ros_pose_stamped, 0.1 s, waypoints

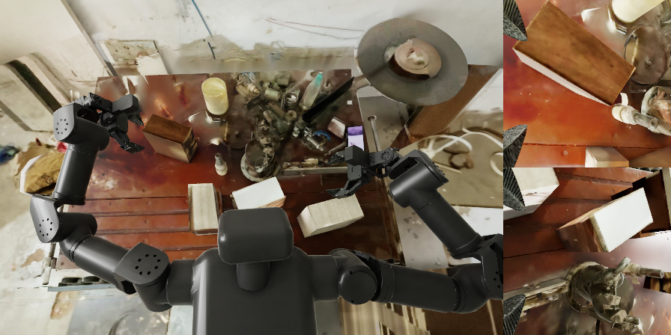R 322 -255 210, 11 62 -77, 99 -16 1, 95. L 499 375 220, 5 -38 -92, -99 -14 0, 95. Camera -10 -4 1156, 38 0 -93, -4 -100 -1
right_pose: {position: {x: 0.3224, y: -0.2551, z: 0.2097}, orientation: {x: -0.716, y: -0.612, z: -0.258, w: 0.215}}
right_gripper: {position: 0.0946}
left_pose: {position: {x: 0.4994, y: 0.3745, z: 0.2199}, orientation: {x: 0.742, y: -0.641, z: 0.149, w: 0.130}}
left_gripper: {position: 0.0946}

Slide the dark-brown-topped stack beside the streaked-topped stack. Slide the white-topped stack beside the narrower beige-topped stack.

right_pose: {position: {x: 0.3325, y: -0.2298, z: 0.1949}, orientation: {x: -0.693, y: -0.643, z: -0.241, w: 0.220}}
left_pose: {position: {x: 0.5115, y: 0.3675, z: 0.2215}, orientation: {x: 0.712, y: -0.680, z: 0.126, w: 0.120}}
